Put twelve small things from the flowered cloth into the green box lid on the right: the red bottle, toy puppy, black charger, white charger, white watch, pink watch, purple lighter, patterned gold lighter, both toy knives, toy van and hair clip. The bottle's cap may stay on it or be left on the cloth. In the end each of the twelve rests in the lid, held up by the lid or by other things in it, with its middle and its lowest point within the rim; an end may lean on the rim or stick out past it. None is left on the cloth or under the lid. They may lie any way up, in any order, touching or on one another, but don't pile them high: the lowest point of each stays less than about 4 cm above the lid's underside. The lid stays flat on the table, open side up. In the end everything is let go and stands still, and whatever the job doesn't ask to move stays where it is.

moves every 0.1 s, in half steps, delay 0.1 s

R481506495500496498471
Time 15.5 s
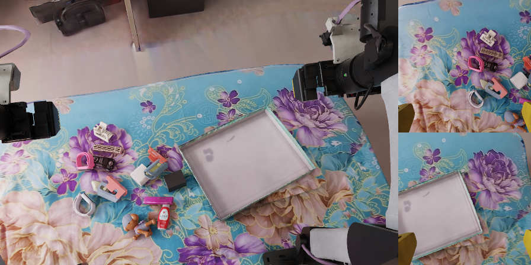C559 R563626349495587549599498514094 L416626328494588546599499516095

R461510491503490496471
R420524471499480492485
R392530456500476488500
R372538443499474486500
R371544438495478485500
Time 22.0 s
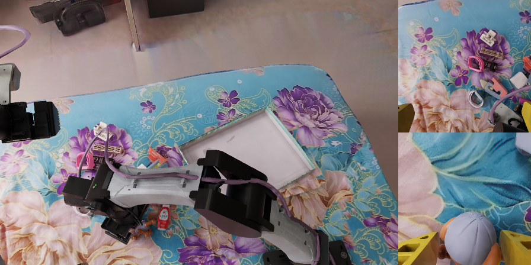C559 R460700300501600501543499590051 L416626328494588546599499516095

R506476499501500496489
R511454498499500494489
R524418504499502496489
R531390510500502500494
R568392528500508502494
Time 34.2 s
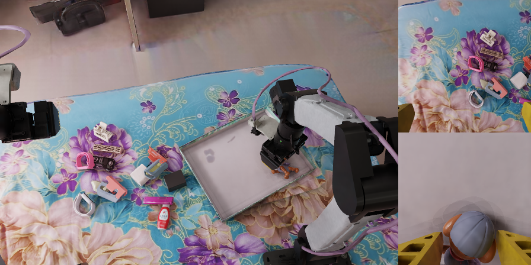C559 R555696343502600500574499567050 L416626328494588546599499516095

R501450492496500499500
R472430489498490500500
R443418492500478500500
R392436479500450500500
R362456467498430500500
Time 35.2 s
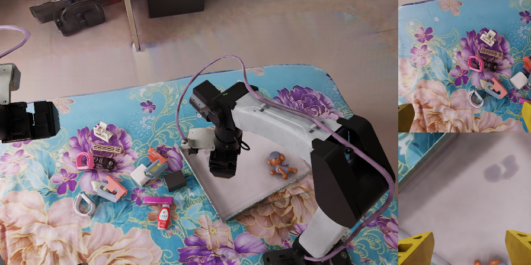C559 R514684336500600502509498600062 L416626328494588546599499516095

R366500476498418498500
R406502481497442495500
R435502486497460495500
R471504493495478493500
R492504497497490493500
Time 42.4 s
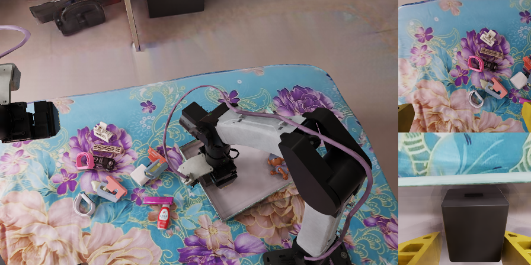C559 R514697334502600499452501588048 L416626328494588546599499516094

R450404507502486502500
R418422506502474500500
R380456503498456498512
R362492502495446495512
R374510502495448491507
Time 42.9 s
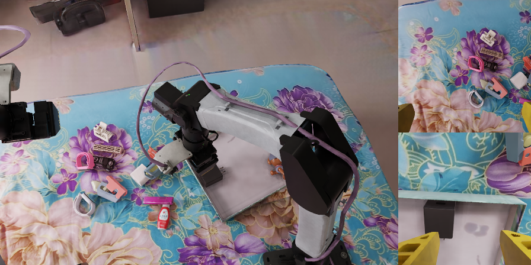C559 R496682338497600504439495579056 L416626328494588546599499516094

R390510501495452493500
R423502500497466493500
R447500499497476493500
R481500495495486493500
R499500494495492493500
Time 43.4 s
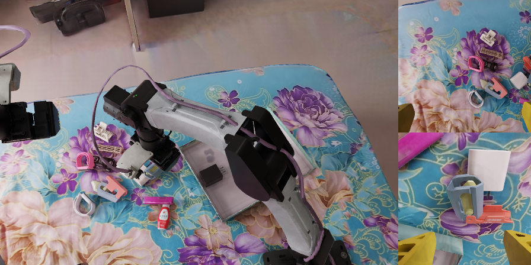C559 R474684340497600503421496561059 L416626328494588546599499516094

R509500495495496493500
R507500497
hold
hold
hold
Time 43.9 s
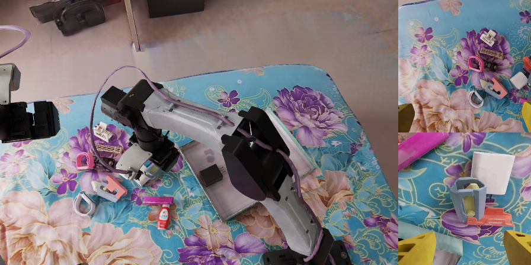C559 R474684339499600501419499559059 L416626328494588546599499516094

hold
hold
hold
hold
hold
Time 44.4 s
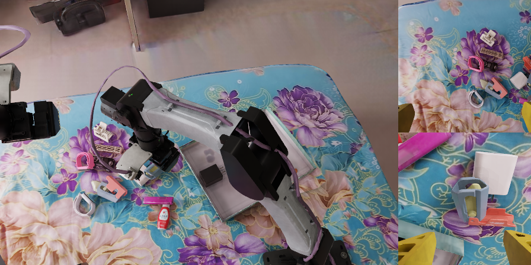C559 R474684339500600501419500559059 L416626328494588546599499516094

R488520500503500505500
R480540500505500507500
R482558499503502505500
R488566498
R494560497502502502500
R501552496500502500500
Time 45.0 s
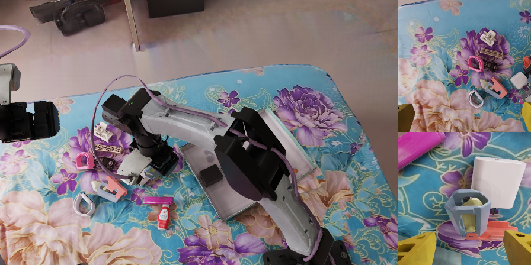C559 R474691338500600501419500558059 L416626328494588546599499516094

R498532498
R494518499
R496512499
R498510498
R498510498
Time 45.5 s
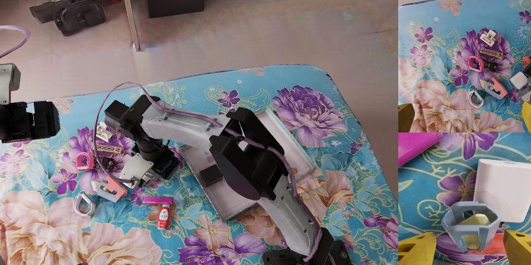C559 R474695338500600501419500558059 L416626328494588546599499516094

R499510496
R499508496
R498504498
hold
hold
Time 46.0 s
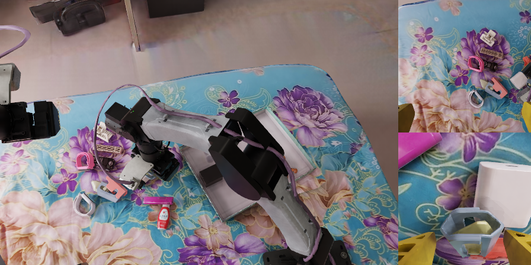C559 R474697338500600501419500559059 L416626328494588546599499516094

hold
hold
R502500498500500500494
R502500498500502500494
R500498500500500500489
R498496502500498500489
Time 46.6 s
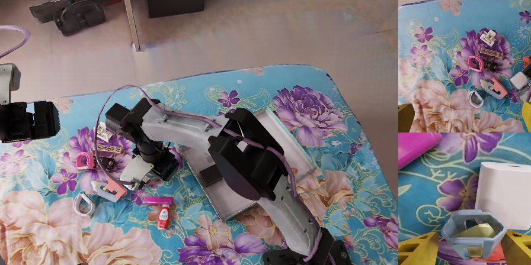C559 R474697338500600501419500559053 L416626328494588546599499516094

R498494502500498500489
R498496502500500500489
R502474498500500498489
R507454495499500496489
R509416495499498496489
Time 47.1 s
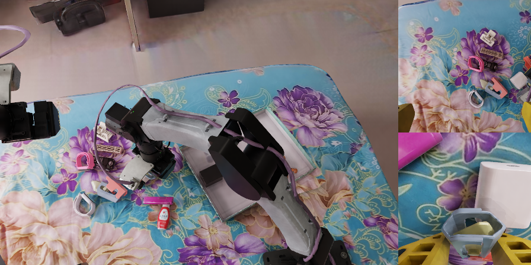C559 R474696338500600501419500559033 L416626328494588546599499516094

R511388494499500496489
R530384503498510498494
R551394509498520498494
R601422526498552498494
R634434546500582500504
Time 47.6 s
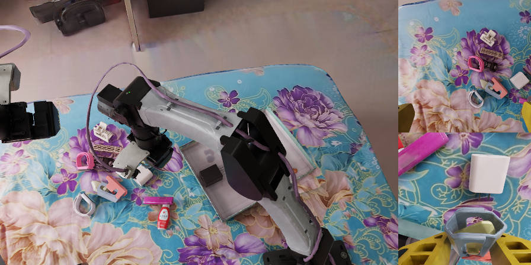C559 R475681339501600500422500563032 L416626328494588546599499516094

R656450560502612500500
R656464562504628503500
R644480558506638503500
R634486556506640503500
R630484560509642504500
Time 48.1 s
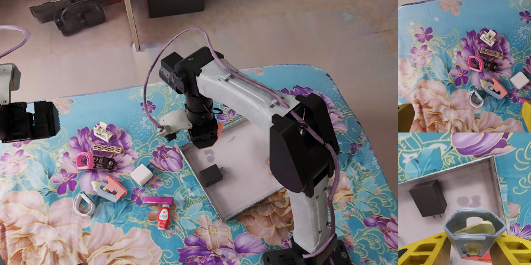C559 R506675349503600498483503599032 L416626328494588546599499516094

R631482562509644504500
R639482563510640502500
R645482564510636502500
R632486558510614502500
R615490553512592502500
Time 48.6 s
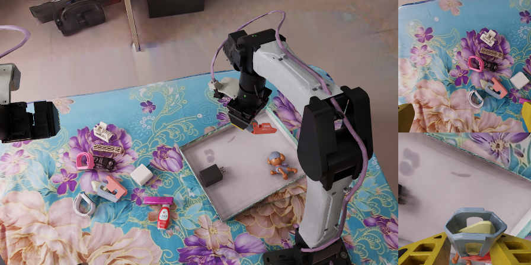C559 R535675361503600497566501575032 L416626328494588546599499516094

R570500541512558502500
R534512535514532502500
R508538526512516502500
R503562519510508502500
R502574513508506501500
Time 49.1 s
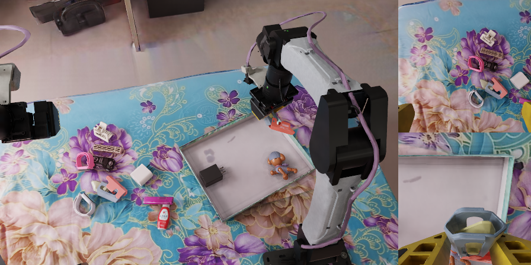C559 R547678366502600500587499550032 L416626328494588546599499516094

R501574514508504501500
R501566514508502501500
R501558514506502501500
R499546508504502501500
R495538503502502500500
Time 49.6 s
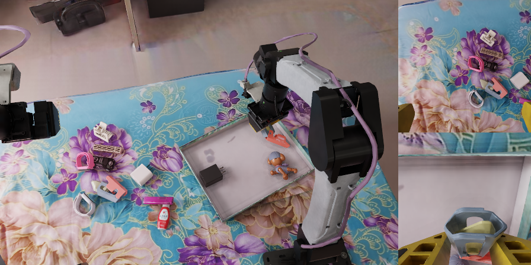C559 R547691365502600499587499549032 L416626328494588546599499516094

R497526504
R501524504
R503520509
R502520511
R504518511
R504518511
R502518511
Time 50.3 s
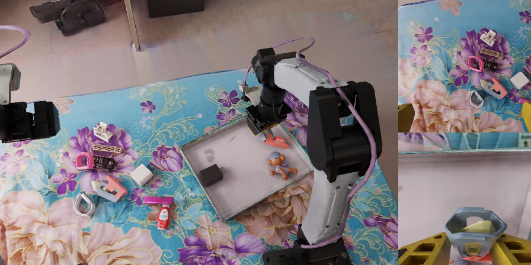C559 R546693364502600497588500548032 L416626328494588546599499516094

R502514513
R502510511
R503504507
R503500505
R504498503
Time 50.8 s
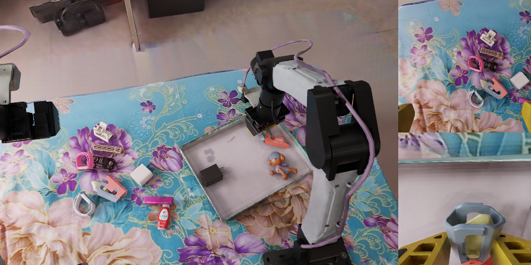C559 R545695365501600499588500548032 L416626328494588546599499516094

R504496503
R504496501
R502496500
hold
hold
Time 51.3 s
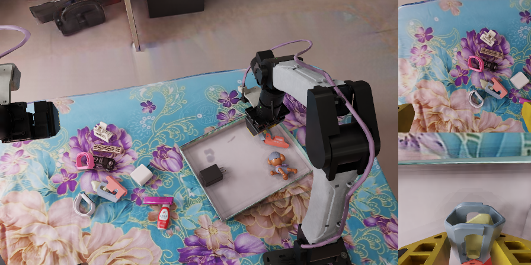C559 R546695365501600499588499548032 L416626328494588546599499516094

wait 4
R502496500500500500514
R502496500500500500508
R501476494498500500500
R497456483494500499500
R473438469494494499500
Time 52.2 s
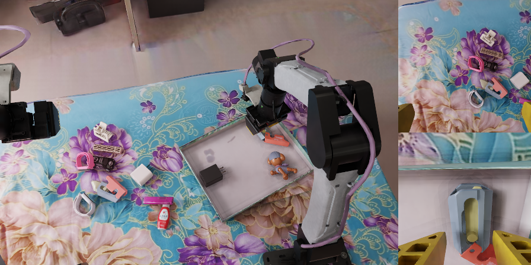C559 R546695366501600501588499548040 L416626328494588546599499516094

R450424459496488499500
R411428431498474500500
R380436412502462500500
R364454397502454502500
R366474385498450500500
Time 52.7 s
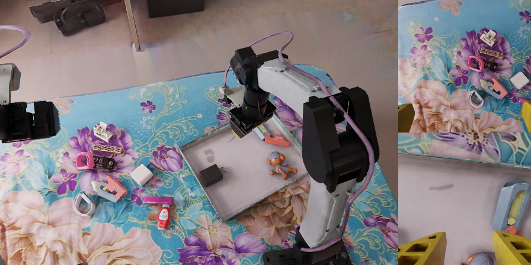C559 R532686359502600502578498563040 L416626328494588546599499516094

R374486386494448499500
R376488388494446499500
R377486391496444499500
R377488393496442499500
R374488398496444499500
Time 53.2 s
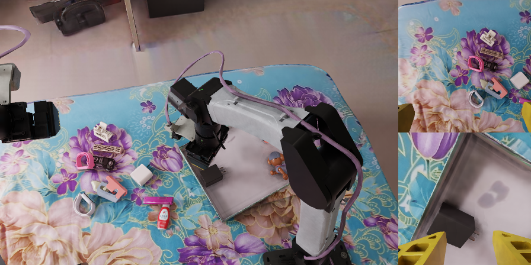C559 R504685338501600502546498589040 L416626328494588546599499516094

R374492400496446497500
R390496409497456495500
R407494416495464495500
R436494436495476495500
R458492450495484495500
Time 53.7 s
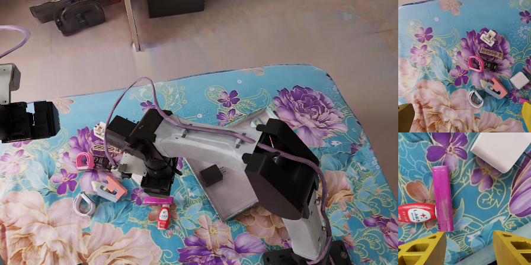C559 R478685321499600503513497599040 L416626328494588546599499516094

R486492467495492495500
R498494477495498493500
R505494483497500495500
R505494485497500495500
R505494485
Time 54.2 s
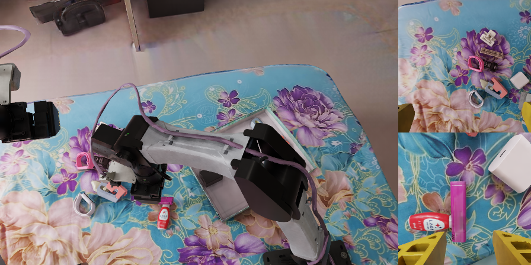C559 R474685318500600503509497600040 L416626328494588546599499516094

R505494483
R502494486
R502494490
R501496496
hold
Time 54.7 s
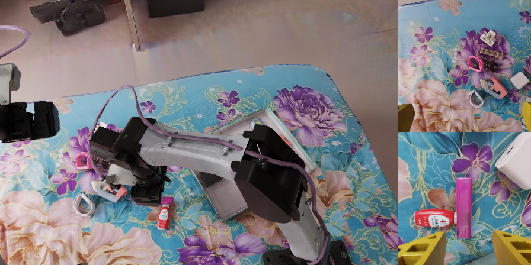C559 R475685317501600502508498600040 L416626328494588546599499516094

hold
hold
hold
R490518498501502504500
R482536497501504506500
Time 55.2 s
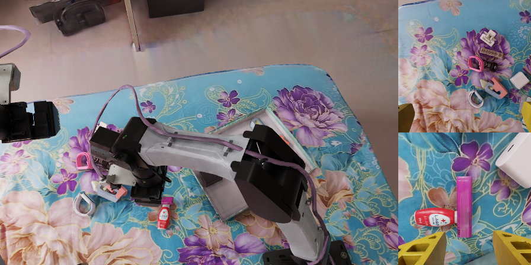C559 R475685316502600502509498600040 L416626328494588546599499516094

R484558497501508506500
R491574494499508504500
R496574497500508502500
R496566497500506502500
R498552498500502502500
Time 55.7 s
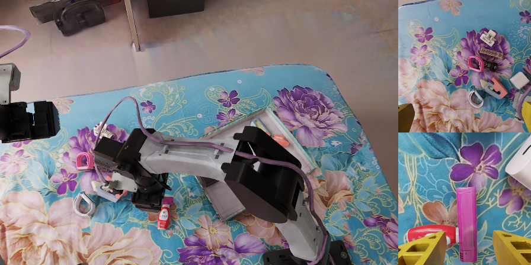C559 R474694316501600502513498599040 L416626328494588546599499516094

R501544496498500500500
R503532496
R501524496
R503518496
R503516496
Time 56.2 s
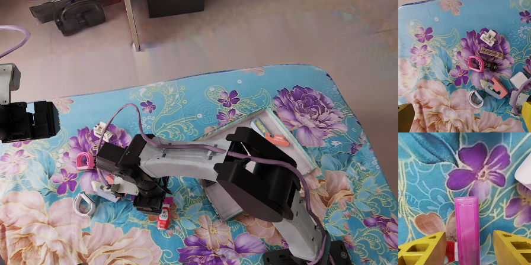C559 R474698316501600502513498599040 L416626328494588546599499516094

R505516497
R505516497
R505514497
R502510498
hold
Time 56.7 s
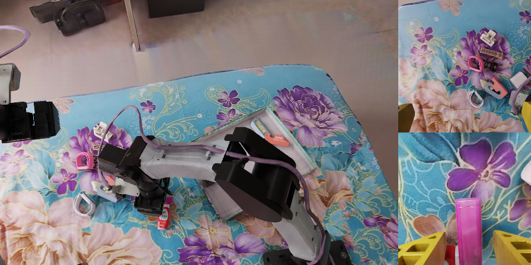C559 R475700315502600501513499599040 L416626328494588546599499516094

hold
hold
hold
hold
R502500500500502498494
R500500500500502500494
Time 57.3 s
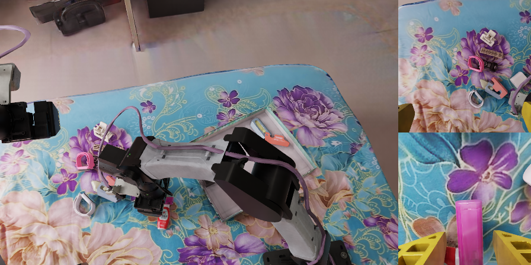C559 R474700315501600501513499599039 L416626328494588546599499516094

R502500500500500500489
R502498500500498500489
R500498500500500500489
R500498500502502500489
R504476499500502498489
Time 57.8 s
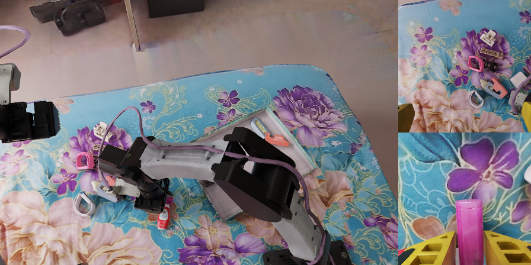C559 R475700315502600501513499599021 L416626328494588546599499516094

R509454497499500496490
R519422507499506496494
R524394523500512500494
R553394554503534505494
R583402584505556507504
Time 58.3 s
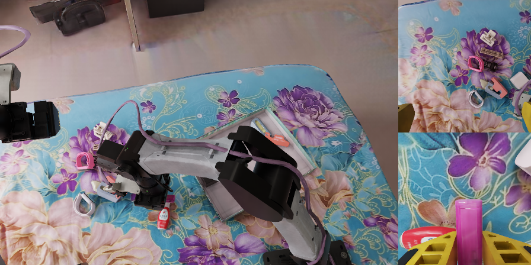C559 R477694316505600499516500599019 L416626328494588546599499516094

R609430605505580505500
R625460610504594501500
R629480606502598498500
R627484606502598500500
R609480597506582503500
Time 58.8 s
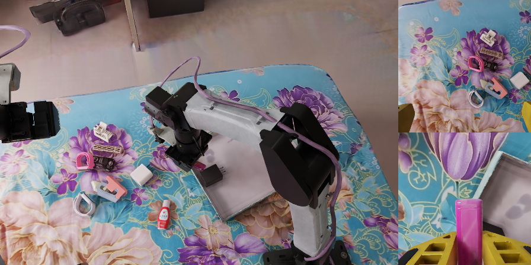C559 R499686338504600498564499577019 L416626328494588546599499516094

R590478589509566506500
R550488560511540506500
R520500538511522506500
R500520520511508506500
R497538516509504504500
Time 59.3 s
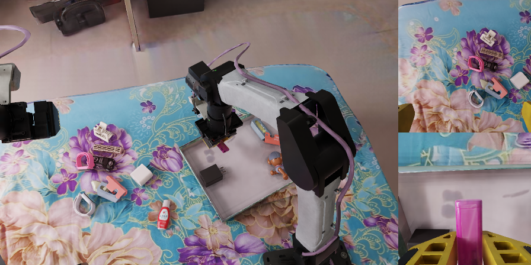C559 R513688351502600498587499550019 L416626328494588546599499516094

R498544512508504503500
R496544511506504503500
R495540507504502501500
R494536499502502498500
R494520501
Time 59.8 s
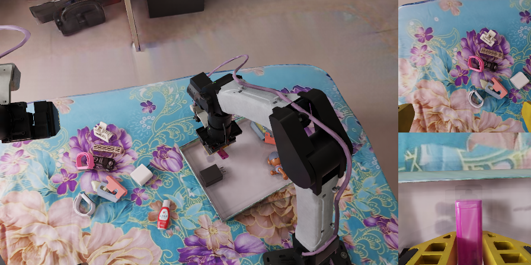C559 R514697350502600499587499549019 L416626328494588546599499516094

R495508503
R495500507
R497500506
R497500504
R499500504
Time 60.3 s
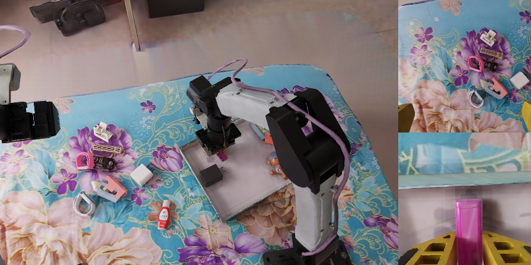C559 R513699350502600499588499548019 L416626328494588546599499516094

hold
hold
hold
hold
R502498500500500500514
